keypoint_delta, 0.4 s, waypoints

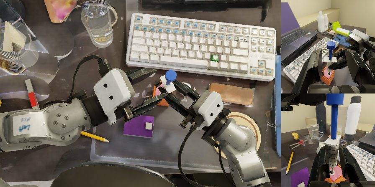R 53 593 154, -78 -3 63, 63 1 78, 18. L 28 513 138, 88 18 44, 45 -1 -89, 41. Camera 729, 0 97 23, 100 0 0

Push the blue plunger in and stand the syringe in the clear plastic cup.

R499509501509501512487500484 L513511508501502499496500507
